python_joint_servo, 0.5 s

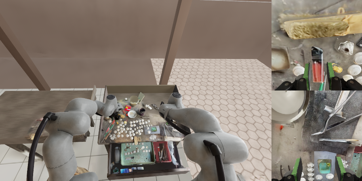R joints 3 11 1 -125 1 136 82, 554 -265 137, 0 0 -100, -98 -21 0, 62. L joints 19 31 -25 -118 23 143 -7, 581 233 28, -1 1 -100, -26 -97 0, 32. Camera -46 10 1099, 70 2 -71, 7 -100 3
right.servo_j([0.047, 0.197, 0.024, -2.181, 0.011, 2.376, 1.431])
right.gripper.move(0.062)
left.servo_j([0.323, 0.545, -0.439, -2.061, 0.393, 2.504, -0.114])
left.gripper.move(0.032)

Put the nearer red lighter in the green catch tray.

left.servo_j([0.306, 0.592, -0.421, -2.021, 0.406, 2.521, -0.124])
left.gripper.move(0.000)
